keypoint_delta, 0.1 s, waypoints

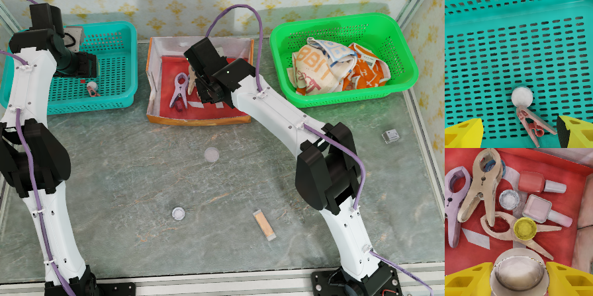R -20 743 489, -7 84 54, 97 -6 22, 39. L -392 755 557, -7 91 42, 100 6 3, 56. Camera 858, -1 92 39, 100 1 0

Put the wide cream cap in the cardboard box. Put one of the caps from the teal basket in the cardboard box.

R487503548517466549508475524 L498515505504500499495500499
